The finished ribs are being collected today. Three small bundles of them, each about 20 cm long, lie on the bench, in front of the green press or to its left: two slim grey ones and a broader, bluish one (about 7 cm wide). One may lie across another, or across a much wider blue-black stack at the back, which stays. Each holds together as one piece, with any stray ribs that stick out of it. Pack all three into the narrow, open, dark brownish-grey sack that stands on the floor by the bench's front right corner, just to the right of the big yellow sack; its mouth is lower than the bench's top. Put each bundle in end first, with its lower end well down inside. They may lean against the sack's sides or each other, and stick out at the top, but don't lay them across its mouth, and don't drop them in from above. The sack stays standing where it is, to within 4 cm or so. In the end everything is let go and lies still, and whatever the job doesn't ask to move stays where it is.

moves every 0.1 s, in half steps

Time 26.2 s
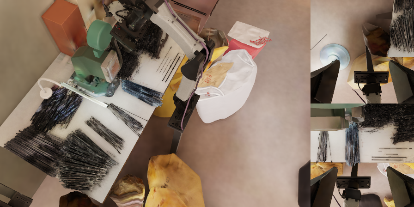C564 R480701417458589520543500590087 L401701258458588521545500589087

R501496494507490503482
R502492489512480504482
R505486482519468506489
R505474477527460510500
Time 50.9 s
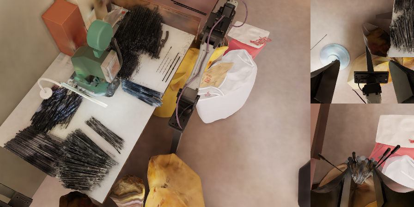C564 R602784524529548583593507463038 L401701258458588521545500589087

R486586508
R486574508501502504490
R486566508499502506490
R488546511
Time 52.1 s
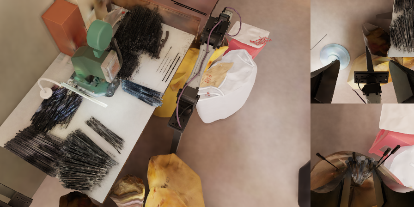C564 R600804522528553580592507462038 L401701258458588521545500589087

R490526507
R492522506
R492518506
R492516506
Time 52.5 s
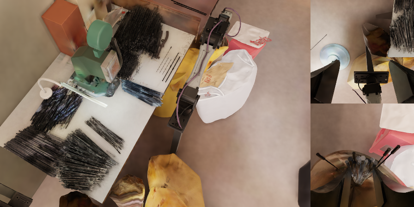C564 R599805522528554579592507462038 L401701258458588521545500589087

R492516506
R493514505
R495506503
R498498504
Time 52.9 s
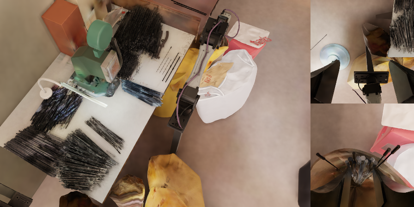C564 R598807522528554579592508462038 L401701258458588521545500589087

R501494504
R501494504
R500496503
hold
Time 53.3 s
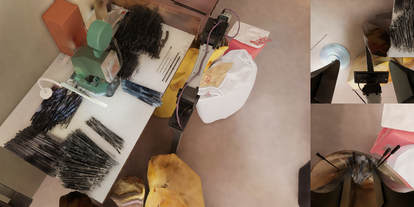C564 R599807523529553580592508461038 L401701258458588521545500589087

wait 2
R500498500500498500518
R500498500500498500518
R498498501500498500517
R501504494
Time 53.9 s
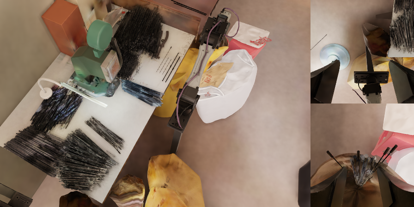C564 R598805525528551581592509462054 L401701258458588521545500589087

R502510489
R502512486494500502500
R502514486494500502500
R499500478492500503500
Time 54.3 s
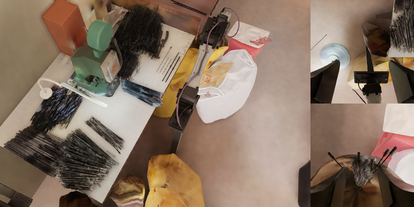C564 R598805525528550582592509462054 L401701258458588521545500589087

R498488470492500503500
R497454458492500503500
R494422450492500503500
R499370450
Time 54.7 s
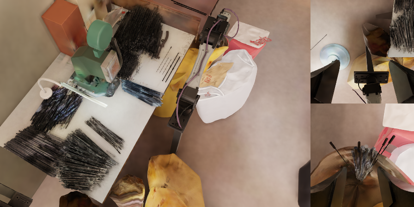C564 R596801521528552581592509462054 L401701258458588521545500589087

R504340453
R501344436494500502500
R498366418488500504500
R485402393480498507500
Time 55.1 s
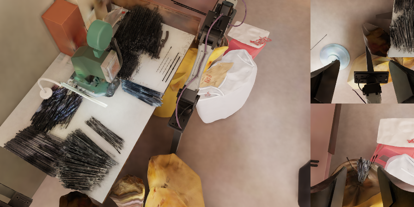C564 R598770518531543584592509462054 L401701258458588521545500589087

R478424379477498509500
R477468399475496510500
R480500426478494511500
R483530448480494509500
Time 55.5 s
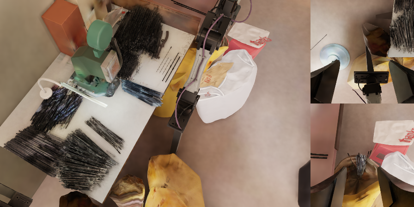C564 R597758510532544584591509460054 L401701258458588521545500589087

R481546452475494510500
R482542454477494509500
R484536457481494508500
R486532459481494508500
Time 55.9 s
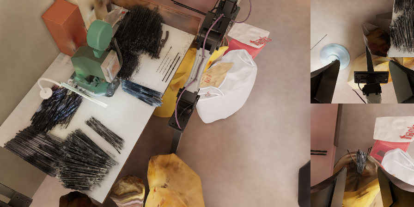C564 R597759509532546583591509460054 L401701258458588521545500589087

R487532460483494507500
R487532460483494507500
R487530460483494507500
R487530460483494507500
R487530460483494507500
R487530460483494507500
R487530460483494507500
R489526464485496506500
R492512474488498504500
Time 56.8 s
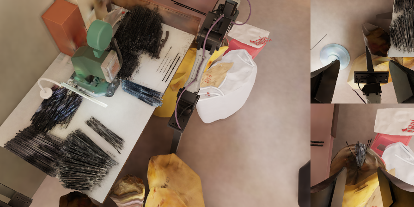C564 R596764505529551581592509461054 L401701258458588521545500589087

R494498487494498502500
R494494492
R495494493
R495494493
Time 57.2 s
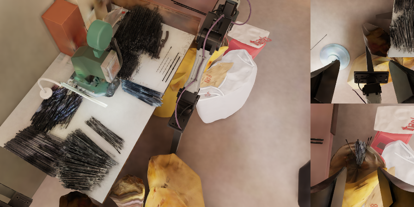C564 R595764505528552580592509462054 L401701258458588521545500589087

R497494495
R497494495
R497494495
R497494495
R497494495
R497494495
R486498470496486501533
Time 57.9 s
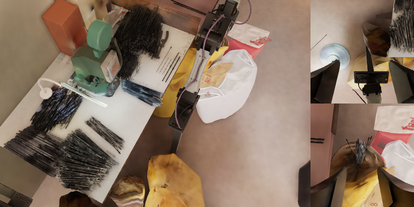C564 R595763504528553580592509463061 L401701258458588521545500589087

R476502446490472500533
R466506424487464499519
R459504418486460498500
R454508425486460498500
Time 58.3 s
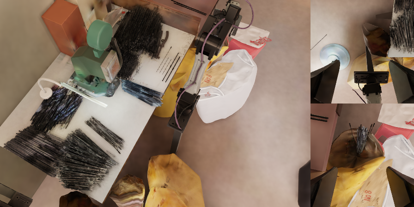C564 R591762493516557581597506476087 L401701258458588521545500589087

R446514428483462497500
R442520426482464498500
R438524419480466499500
R451522434483474500500
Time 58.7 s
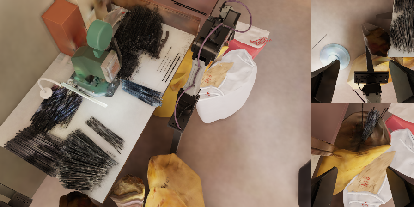C564 R584762481504562578600503492087 L401701258458588521545500589087

R449518435483476500500
R445516433484478502500
R434518424481476501500
R446516440485482503500
